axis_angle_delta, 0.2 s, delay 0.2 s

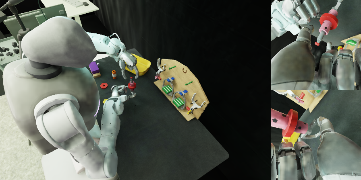R 407 38 99, 100 1 -7, 0 -100 -9, 65, tips -58 -60 202, -56 -139 201, -27 -79 96, -7 -82 91, 12 -87 82. L 414 67 197, -22 -44 -87, 87 -48 2, 57, tips -56 63 197, -57 132 198, -26 79 97, -7 82 92, 11 86 82. Camera 86 -554 926, 32 54 -78, 86 -51 0

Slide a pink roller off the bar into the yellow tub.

right position: 0.0 0.0 0.0; rotation: 0.15 0.49 0.86 0.1; gripper: 2.1; thumb: 0.0 0.0 0.0; index: 0.0 0.0 0.0
left position: 0.1 -0.5 -0.5; rotation: 0.08 -0.15 -0.99 3.8; gripper: 5.5; middle: 0.0 0.0 0.0; little: 0.0 0.0 0.0
